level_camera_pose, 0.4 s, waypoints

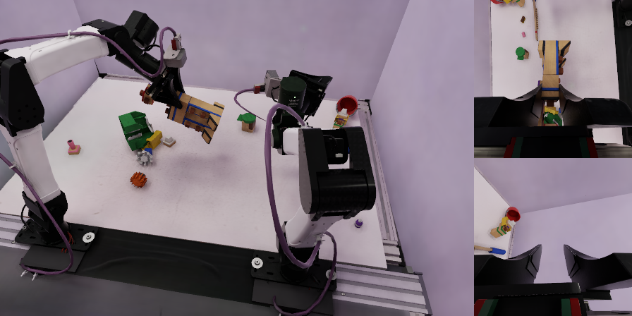R 232 451 719, 46 -4 89, 11 -99 -11, 50. L -152 493 717, 81 59 -9, -21 14 -97, 31. Camera 727, 0 71 70, 100 0 0
R558613430546496589511401489050 L462623429581559491479514403031

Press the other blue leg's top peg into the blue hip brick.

R554618432538501593512401496049 L463629425561579493457525413020
